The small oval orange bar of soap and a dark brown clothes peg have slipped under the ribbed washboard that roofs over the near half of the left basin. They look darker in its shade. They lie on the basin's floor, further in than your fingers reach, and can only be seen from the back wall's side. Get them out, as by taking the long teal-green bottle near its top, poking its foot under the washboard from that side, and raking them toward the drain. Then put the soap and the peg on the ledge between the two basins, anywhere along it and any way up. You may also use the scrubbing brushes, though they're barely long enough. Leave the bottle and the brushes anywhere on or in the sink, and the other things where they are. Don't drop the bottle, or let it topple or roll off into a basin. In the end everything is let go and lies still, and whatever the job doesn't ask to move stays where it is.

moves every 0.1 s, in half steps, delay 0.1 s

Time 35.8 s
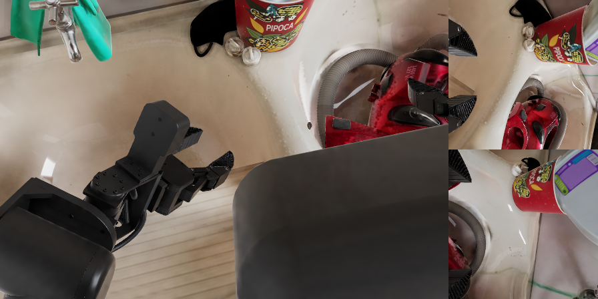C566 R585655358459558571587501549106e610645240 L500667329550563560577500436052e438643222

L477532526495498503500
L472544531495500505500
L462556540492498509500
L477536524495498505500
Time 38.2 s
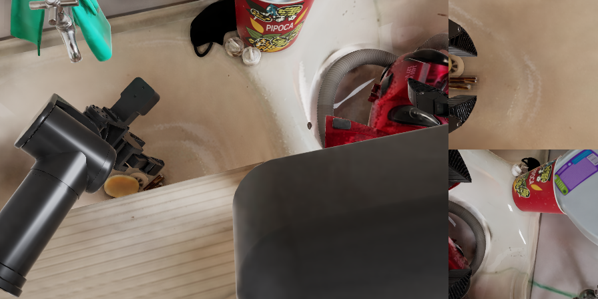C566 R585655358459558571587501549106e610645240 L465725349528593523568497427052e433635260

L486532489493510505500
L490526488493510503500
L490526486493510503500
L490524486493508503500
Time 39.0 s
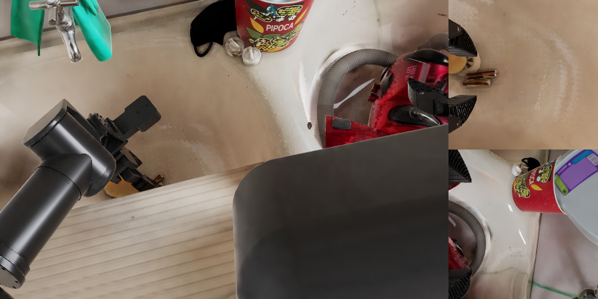C566 R585655358459558571587501549106e610645240 L462736342527596510559492419052e435634264

L496506497
L496508497498504500500
L495512495
L493512495498504502500
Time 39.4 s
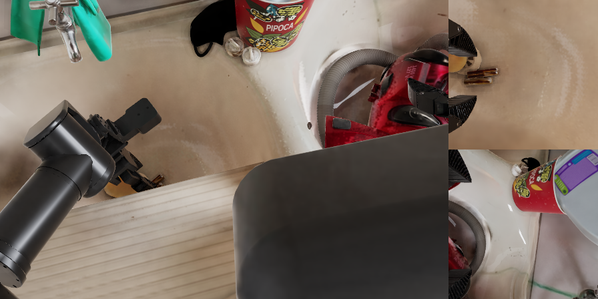C566 R585655358459558571587501549106e610645240 L462737342528596508557490418052e435633265

L496506497
hold
hold
hold
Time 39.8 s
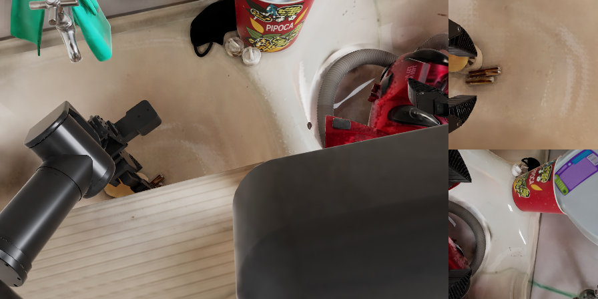C566 R585655358459558571587501549106e610645240 L461738341527596507556490418052e436634266

hold
L504516501498496502500
L512530502496490501500
L518540503496486501500
L514544503496484501500
L508538500496488499500
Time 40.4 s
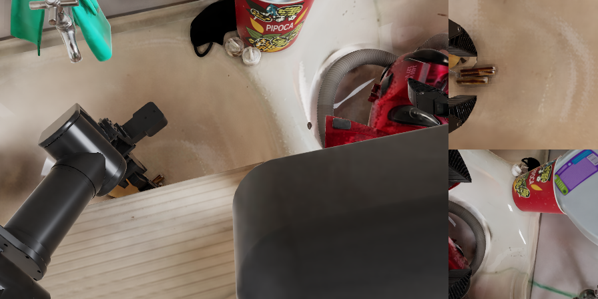C566 R585655358459558571587501549106e610645240 L464744342526596506561489422052e442635269

L504532499498494500500
L498520502
L498512502
L495504503500500500460
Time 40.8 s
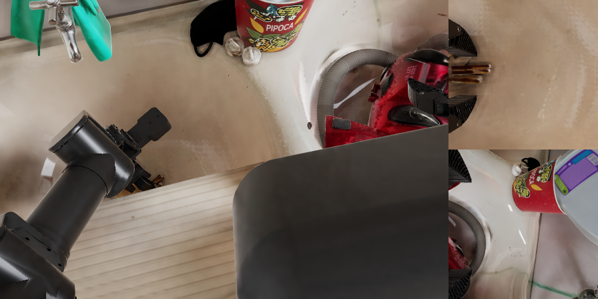C566 R585655358459558571587501549106e610645240 L465750341526596505564487424052e447636271

L498502502500500500460
L500500502500500500468
L500500500500500500486
L500500500500500500487
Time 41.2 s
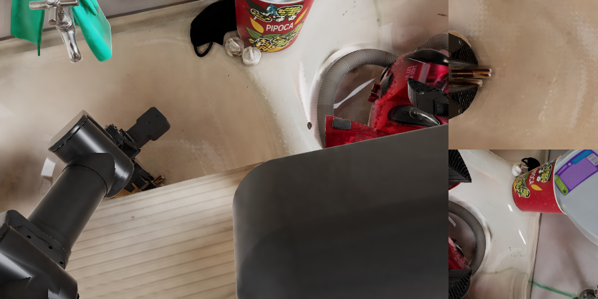C566 R585655358459558571587501549106e610645240 L465750342526596505564487425026e447636272

L500500500500500500487
L498486500
L496472499
L492454500
L490444500
L491454502
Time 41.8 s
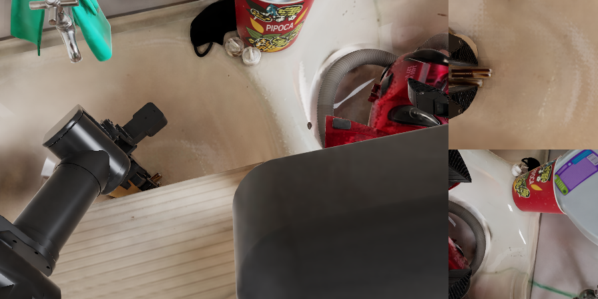C566 R585655358459558571587501549106e610645240 L463744341525597505564487424026e443635269

L494468501
L498486500
L498496500
hold
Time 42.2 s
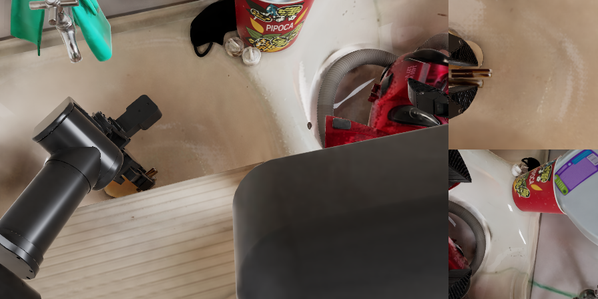C566 R585655358459558571587501549106e610645240 L462738342526597505564487424026e438634267

hold
L519484510506500499490
L535468521512502500490
L557448531516504499490
L567438535519504497490
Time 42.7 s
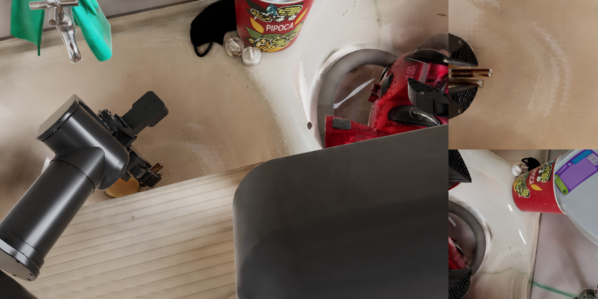C566 R585655358459558571587501549106e610645240 L466734344526596510564491423026e438635266

L574430526519510497490
L575428512515514497490
L578426494509518498490
L579426480504522499490
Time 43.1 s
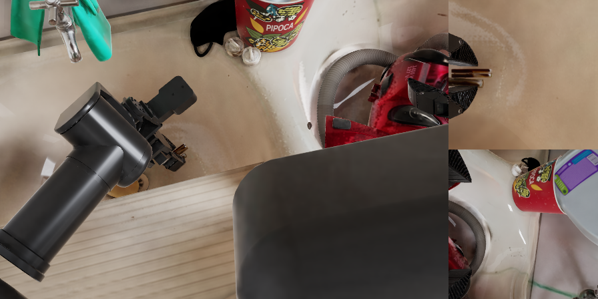C566 R585655358459558571587501549106e610645240 L481720348529594519558499418026e437635265

L580422476503524496490
L576422476503524496490
L576422476502524498490
L578422474502524498490
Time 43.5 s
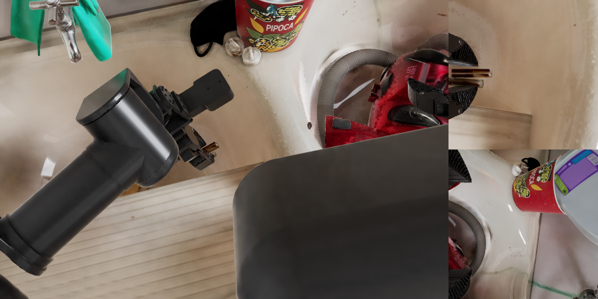C566 R585655358459558571587501549106e610645240 L497705343533593515544498410026e436632268

L580420474504524499490
L578422474504524499490
L582426477502526498490
L581432479502526500490
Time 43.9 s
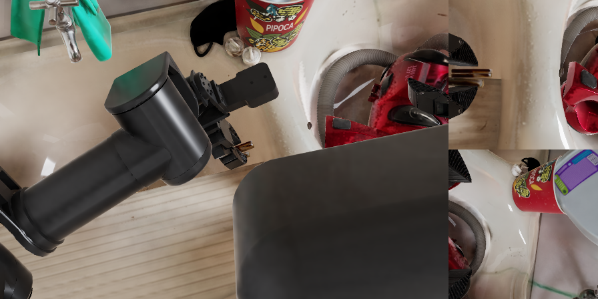C566 R585655358459558571587501549106e610645240 L513690337536593510528499404026e438628275

L576454486500522508490
L573472491500520512490
L558484495500514512490
L553500500499512514490
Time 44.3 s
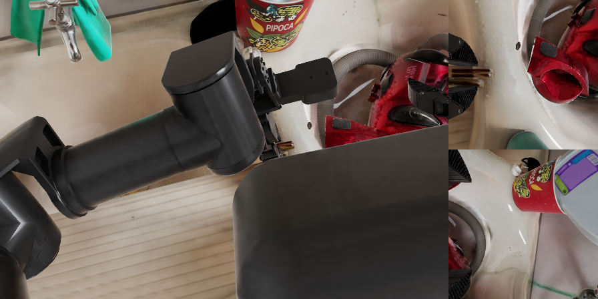C566 R585655358459558571587501549106e610645240 L528682334533594504513500401026e448622287

L557514503499514516490
L544520502498510512490
L526520503499504508490
L509516504
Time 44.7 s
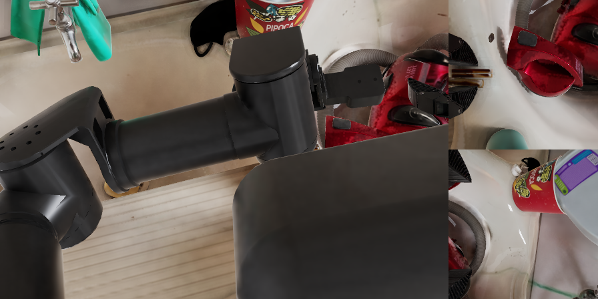C566 R585655358459558571587501549106e610645240 L538684334525597501506500400026e459618294

L506510501
L499506504502500500522
L500504500500500500522
L500502500500500500519
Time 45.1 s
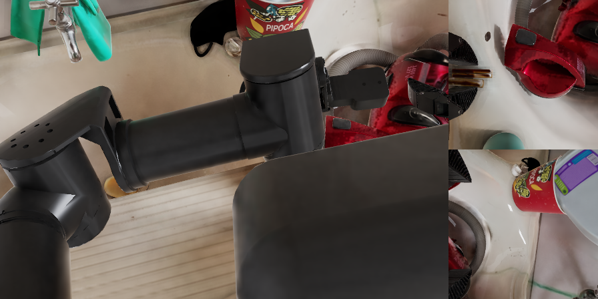C566 R585655358459558571587501549106e610645240 L539685334524597501505500400034e461618294

L500502500500500500508
hold
hold
hold
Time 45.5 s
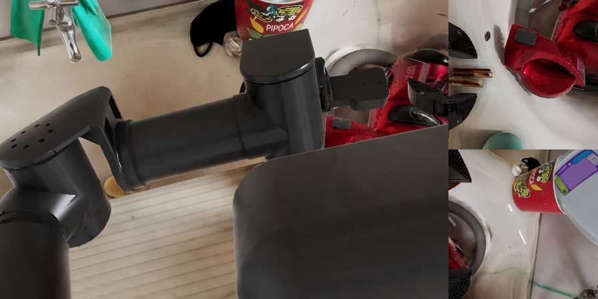C566 R585655358459558571587501549106e610645240 L539686334524597501505500400047e461618294

hold
L496486501
L492470500500500498500
L484450499501500492500
L478440500502500488500
L478450500500500488500
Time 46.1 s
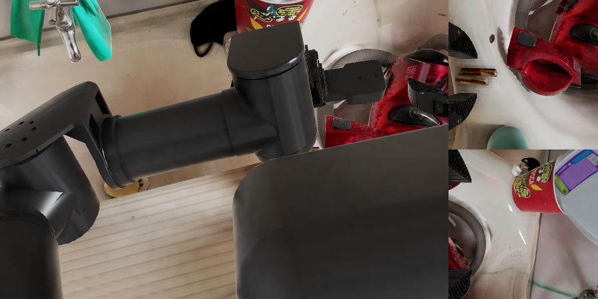C566 R585655358459558571587501549106e610645240 L537680334527596501505500400047e457617294

L486464501500500490500
L494482501
L500494498
L503498496
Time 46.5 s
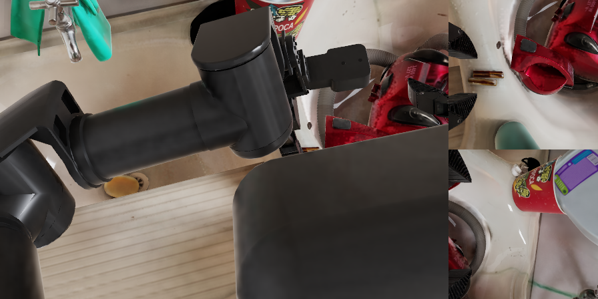C566 R585655358459558571587501549106e610645240 L534674334532595502506500400047e451616293

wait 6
L480514508503492496500
L462530517503484493500
L449546521502478490500
L449546521502478488500
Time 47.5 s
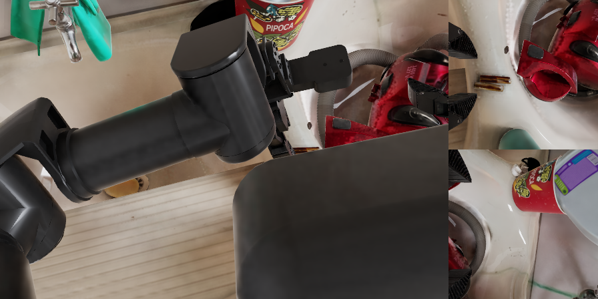C566 R585655358459558571587501549106e610645240 L530677336535593506512501401047e447620288

L450544519504480491500
L449544521504480491500
L451544521504478489500
L443550524502476490500
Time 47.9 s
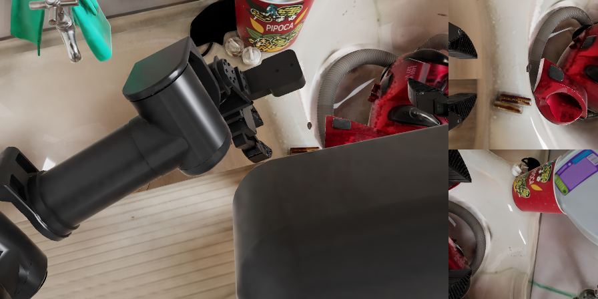C566 R585655358459558571587501549106e610645240 L520686341541590514526503404047e441628277

L463534511499484494500
L463532513501484494500
L457538520504482491500
L439552521502478490500
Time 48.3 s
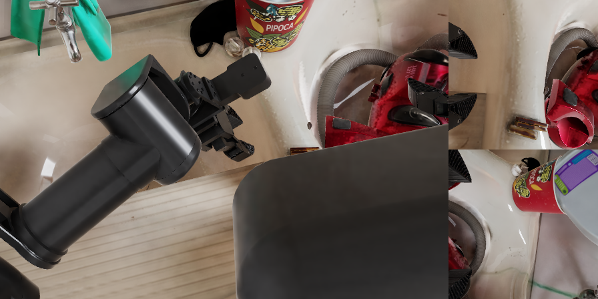C566 R585655358459558571587501549106e610645240 L512692345545587521538503408047e438633269

L461534513501484494500
L461532513501486494500
L456538518501484492500
L437554521501478492500
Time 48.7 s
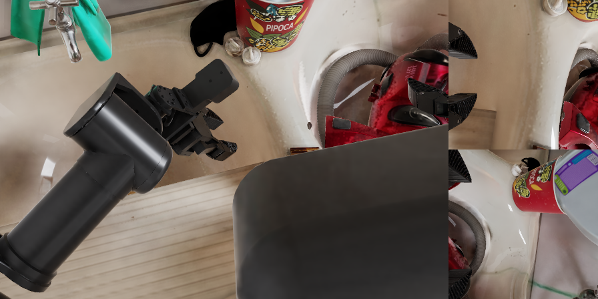C566 R585655358459558571587501549106e610645240 L504699349547584528548502412047e436636261

L461534511501486494500
L460534505498494498500
L451538509
L433552508
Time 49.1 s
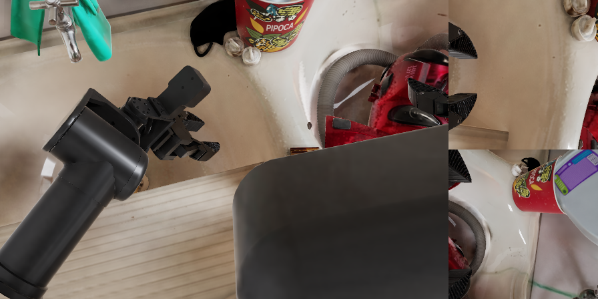C566 R585655358459558571587501549106e610645240 L495706352548582532554501416047e435638256

L459534502
L460532498497504504500
L452536497497514504500
L429550497495514507500
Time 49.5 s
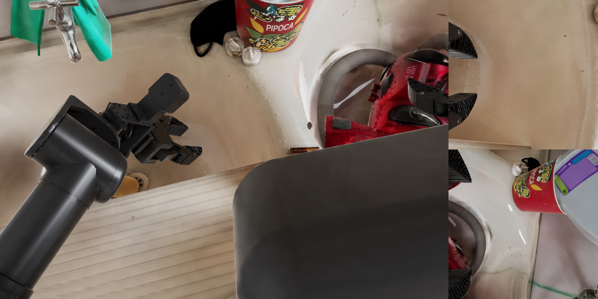C566 R585655358459558571587501549106e610645240 L486713352549582530552501415047e433637256

L453532499497508507500
L456530498497510507500
L450536495497518507500
L430548493496518511500
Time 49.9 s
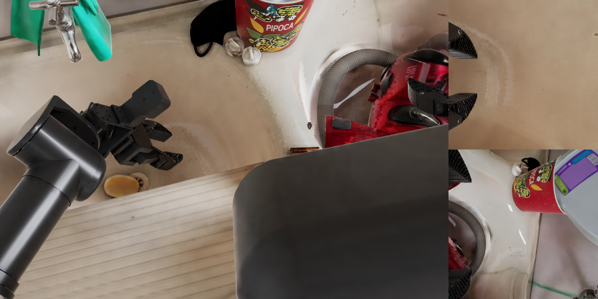C566 R585655358459558571587501549106e610645240 L477720352548585523543500410047e431634259

L456530496499510508500
L456526494499508508533
L447532488500514512533
L434538483501516516526
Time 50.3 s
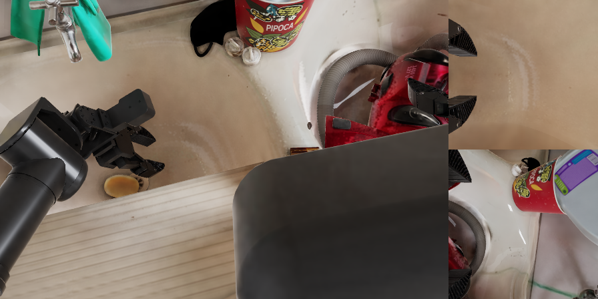C566 R585655358459558571587501549106e610645240 L467726350545587518534502406061e431632262

L435534480503516517511
L435532476503514517500
L441528477503512517500
L464518485502508511500
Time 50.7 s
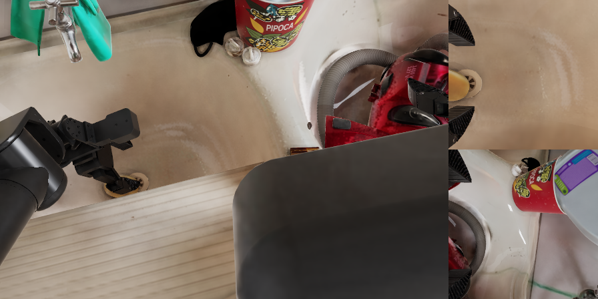C566 R585655358459558571587501549106e610645240 L455733346536592516523507403079e429631262

L471514490502506509500
L469514490504506511500
L468514488502506511500
L478512488501506506500
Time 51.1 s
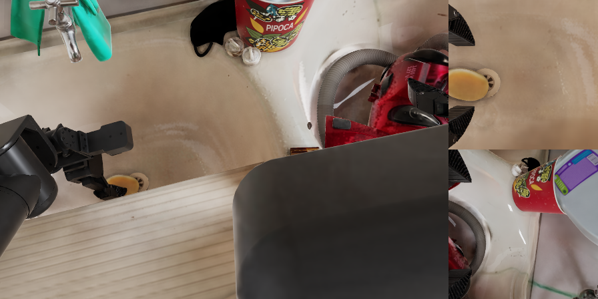C566 R585655358459558571587501549106e610645240 L448735344531594516518511402079e427630261

L481510490501504506500
L481508494503504507500
L489506496
L493506495
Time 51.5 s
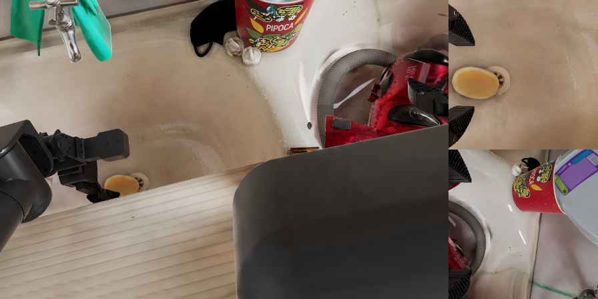C566 R585655358459558571587501549106e610645240 L445737343528595516514513402079e427630260

L489508494499502504500
L485510493
L485508495501502504500
L488504498
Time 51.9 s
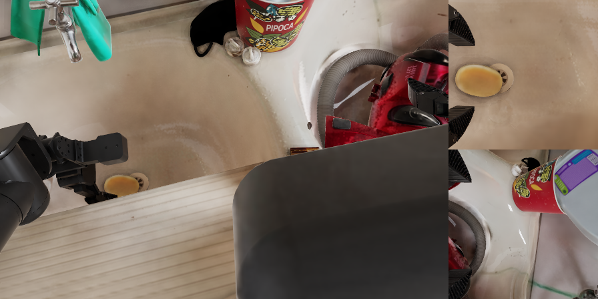C566 R585655358459558571587501549106e610645240 L444738342527595516513513402079e426630260

L494502497
hold
hold
hold
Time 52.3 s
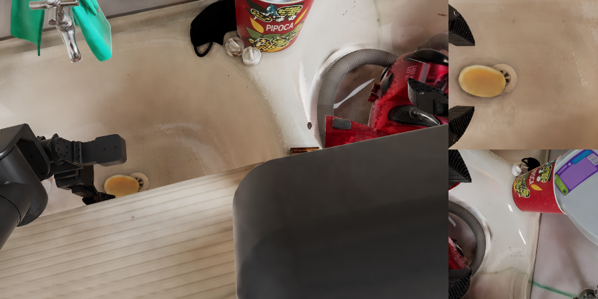C566 R585655358459558571587501549106e610645240 L443738342526595516512514402079e427630260

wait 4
L506516501498498502500
L512530500493496503500
L520542502491494502500
L516544503491494502500
L508540501493496503500
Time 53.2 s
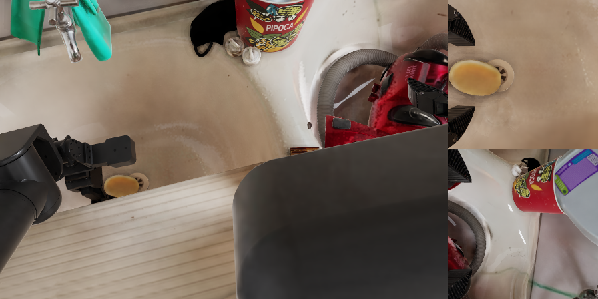C566 R585655358459558571587501549106e610645240 L445745341524596513515510402079e432632264

L502532502
L498520502
L498512502
L500504502500498500462
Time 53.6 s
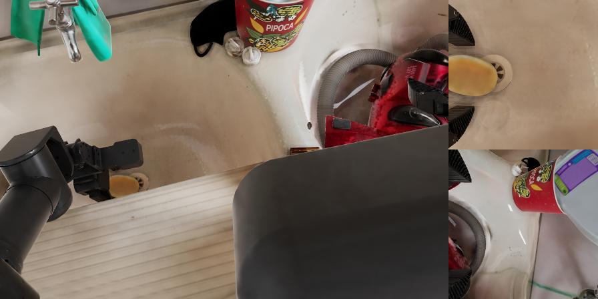C566 R585655358459558571587501549106e610645240 L446750341523597511516508402079e438633269

L502500502500498500462
L502498502500500500467
L500498502500500500484
L500500500500500500484
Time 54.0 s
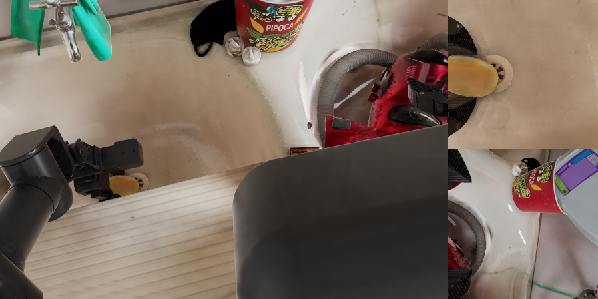C566 R585655358459558571587501549106e610645240 L446751342523597511517508402058e438633269

L500500500500500500484
L500484502
L498470502
L494454501
L492444500
L491454502
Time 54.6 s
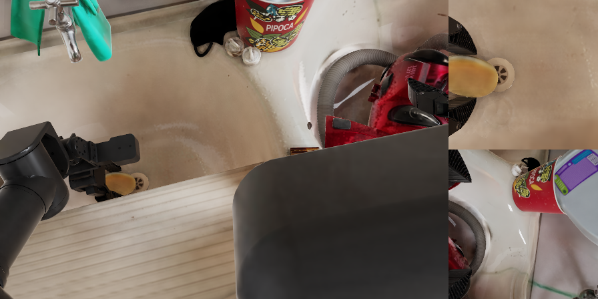C566 R585655358459558571587501549106e610645240 L445744341522597511517507402058e433632265

L495468503
L500486498
L500496500
hold
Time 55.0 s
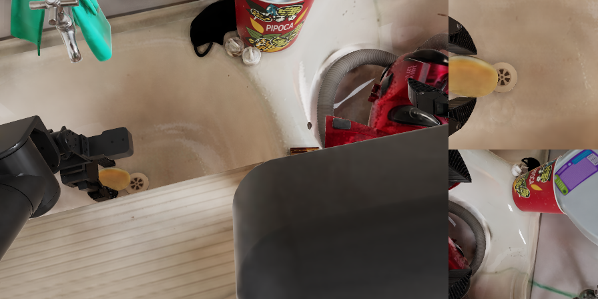C566 R585655358459558571587501549106e610645240 L443739342522597511516508402058e428630262

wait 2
L522486504499494494490
L541472508498488489490
L564456516499482484490
L576446518497478481490
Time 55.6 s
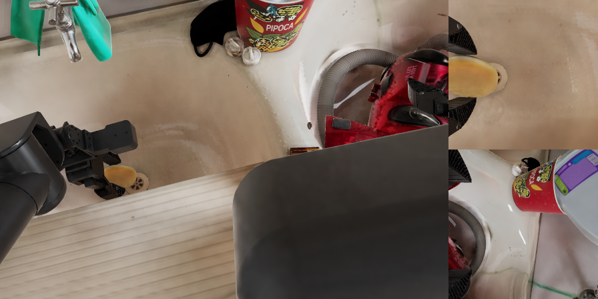C566 R585655358459558571587501549106e610645240 L449735343526596512523506403058e428630261

L584440518497480481490
L588436517501482482490
L591434513503484484490
L591434513505488487490
